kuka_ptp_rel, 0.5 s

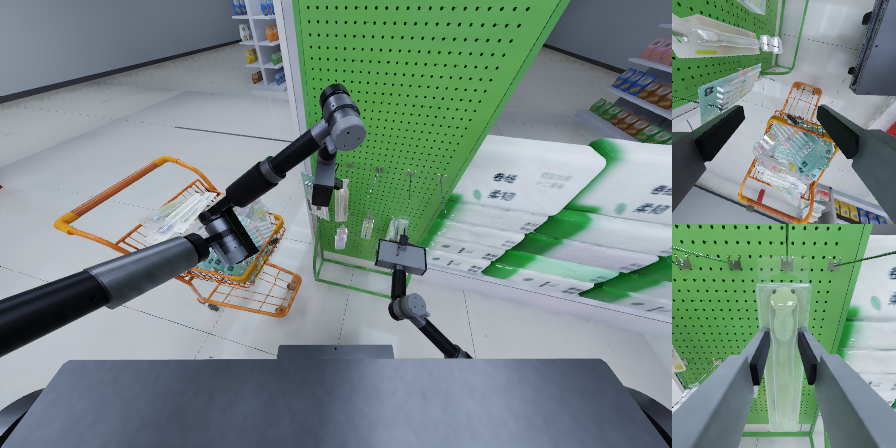R joints 104 -78 -134 -107 -62 64 69, 576 -243 811, 97 -25 -1, -25 -97 1, 21. L joints -150 -110 149 -85 -30 130 20, 574 47 971, 27 16 -95, -96 6 -26, 64. Torso joints 416. Base. Camera 145 0 1358, 64 0 -77, 0 -100 0

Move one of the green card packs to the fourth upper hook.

R: PTP_REL {A1 1.91, A2 -1.74, A3 4.47, A4 -4.88, A5 5.23, A6 -0.12, A7 -8.96}
R: GRIP(14.7)
L: GRIP(63.7)
